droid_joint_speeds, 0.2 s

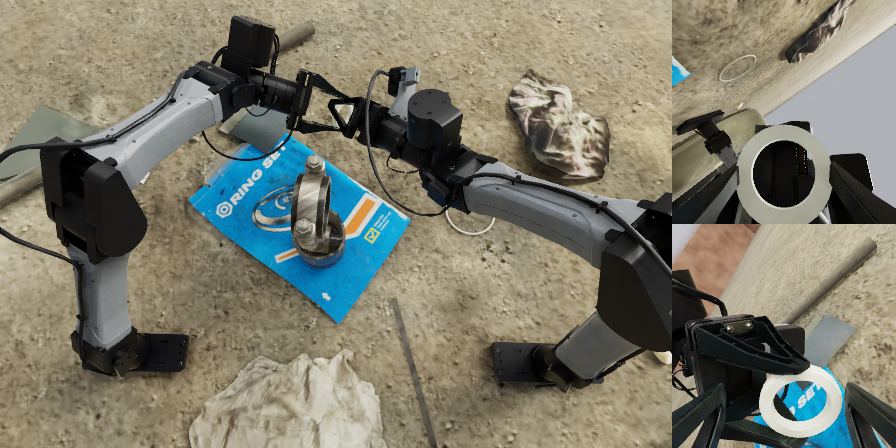R joints 40 112 73 25 -9 49, 431 -10 204, 64 73 -25, 34 -56 -75, 78. L joints -28 134 115 -24 61 -104, 434 7 189, -10 -94 -32, 78 -27 56, 55. Camera 54 -4 717, 30 2 -95, 2 -100 -2

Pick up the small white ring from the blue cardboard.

[0.00, 0.01, 0.01, -0.01, -0.01, 0.01, 0.20, 0.00, 0.01, 0.04, -0.07, 0.00, 0.05, 0.86]
